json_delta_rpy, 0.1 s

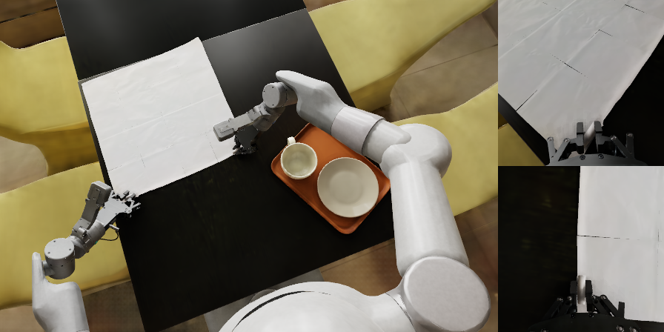R 486 -83 13, -8 52 -85, 99 15 0, 9. L 467 262 20, 53 -57 -63, -74 -68 0, 14. Camera 157 15 1009, 26 -10 -96, -37 -93 0

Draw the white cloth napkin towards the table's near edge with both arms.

{"right": {"position": {"x": -14.2, "y": -1.2, "z": 2.9}, "grip": 0.00}, "left": {"position": {"x": -13.7, "y": -0.8, "z": 2.8}, "grip": 0.00}}
